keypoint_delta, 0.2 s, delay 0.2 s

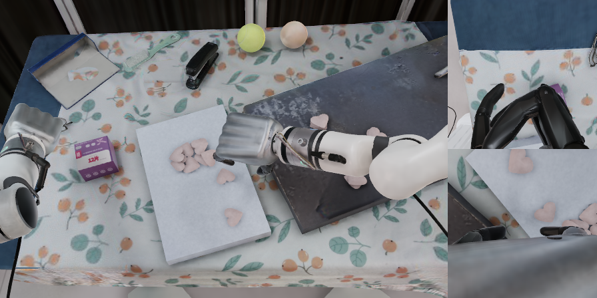R -9 668 355, -6 100 -7, -94 -3 34, 45, tips -14 92 126, -24 130 141, -27 82 85, -45 82 84, -55 84 61. L -387 635 366, -12 99 -13, 6 13 99, 53, tips 31 87 124, 48 130 135, 39 81 78, 58 80 75, 65 81 53. Camera 740, -6 86 51, 100 7 0

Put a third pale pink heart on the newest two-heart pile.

R472508499502499508509501504t500500500i500500500m500500500r500500500l500500500 L500500500500501504499499496t500500500i500499500
